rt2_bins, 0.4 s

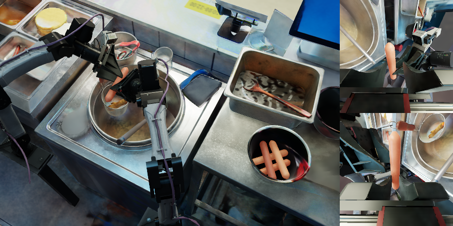R 295 36 296, 22 84 -49, 4 -51 -86, 20. L 340 55 307, 26 -83 -49, 4 -50 86, 49. Camera -178 -437 1218, 45 24 -86, 47 -88 0

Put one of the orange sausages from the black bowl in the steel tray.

0 128 128 128 128 128 128 255 128 128 127 128 128 128 109
